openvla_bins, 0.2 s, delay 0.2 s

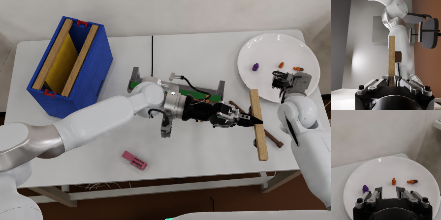R 411 -130 1114, 17 -47 87, 97 23 -7, 33. L 233 32 797, 97 21 -10, 0 41 91, 14. Camera 1081, 0 -40 -91

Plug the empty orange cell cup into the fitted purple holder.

135 121 143 124 135 142 94 128 128 128 128 128 128 0
